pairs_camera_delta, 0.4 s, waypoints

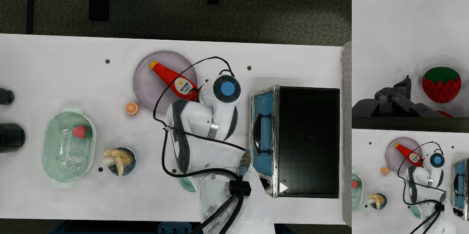R 106 -65 925, -3 3 100, -37 93 -4, 69. Camera 935, 3 -4 -100

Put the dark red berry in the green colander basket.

position x=+1 y=+2 z=-1 rotation rx=-0.3 ry=+0.3 rz=-0.2 grip=+1
